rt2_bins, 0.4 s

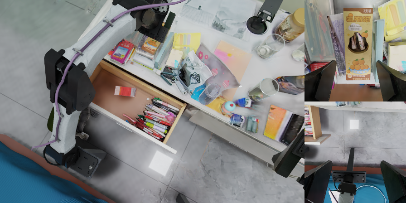R 275 -302 568, 45 2 -89, 2 -100 -1, 87. L 532 196 387, 51 -1 -86, -3 -100 0, 73. Camera 153 -3 1028, 22 12 -97, 47 -88 0

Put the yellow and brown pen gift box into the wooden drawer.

0 128 128 128 128 128 128 0 133 128 113 128 128 128 44
